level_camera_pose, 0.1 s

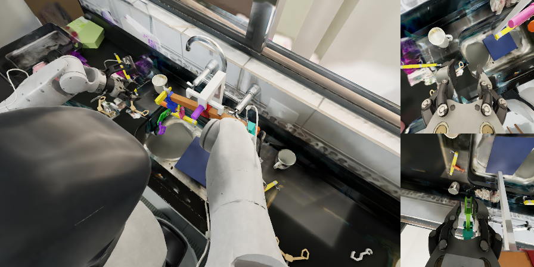R 124 668 237, 28 95 14, -83 16 53, 27. L -258 728 547, 58 77 28, 44 0 -90, 42. Camera 931, 0 89 45, 100 0 0
R531667309528595514417516553027 L436682387558577528544500410042

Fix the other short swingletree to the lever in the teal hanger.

R529662308528595514417516554028
